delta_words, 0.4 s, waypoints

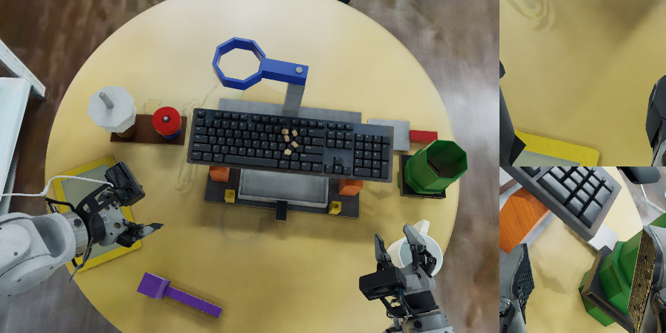R 269 748 118, -19 10 98, 77 -61 21, 55. L -203 767 165, 57 71 42, 59 0 -81, 70. Camera 918, 0 95 31, 100 0 0

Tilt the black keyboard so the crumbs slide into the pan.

R left 74 down 36 away 68 tipaway 9 cw 2 tipright 26 open 1 L right 0 open 1
